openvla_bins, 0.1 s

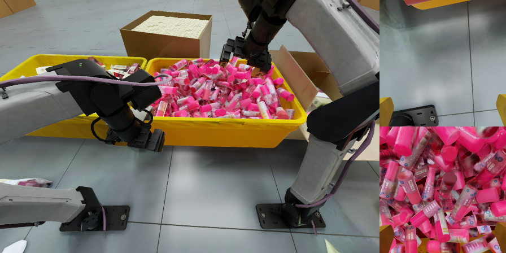R 166 -194 507, -9 24 97, 97 26 2, 94. L -148 54 452, 3 50 86, 99 13 -11, 94. Camera 566, 0 -64 -77

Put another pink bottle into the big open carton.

125 129 128 128 127 128 254 128 128 128 128 128 128 254
